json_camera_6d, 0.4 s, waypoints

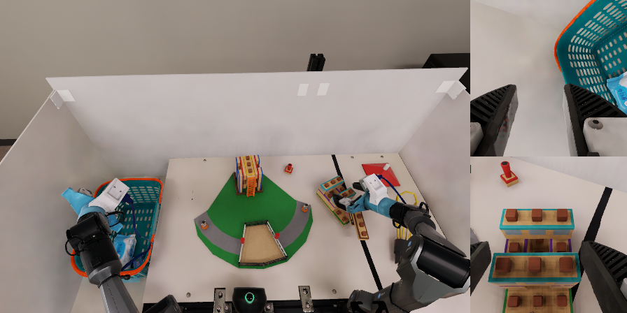R 418 132 913, -37 -17 91, 88 -38 28, 88. L -403 129 702, -46 -11 88, 61 68 40, 43. Camera 905, -1 -63 -78
{"right": {"position": [0.418, 0.132, 0.913], "rotation": [-0.299, -0.910, -0.288, 0.881, -0.379, 0.283], "gripper": 0.088}, "left": {"position": [-0.403, 0.129, 0.702], "rotation": [0.641, -0.726, 0.247, 0.614, 0.679, 0.403], "gripper": 0.043}}

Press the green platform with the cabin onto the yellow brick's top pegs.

{"right": {"position": [0.417, 0.139, 0.917], "rotation": [-0.288, -0.920, -0.265, 0.886, -0.362, 0.291], "gripper": 0.089}, "left": {"position": [-0.403, 0.129, 0.703], "rotation": [0.639, -0.730, 0.243, 0.619, 0.675, 0.401], "gripper": 0.044}}
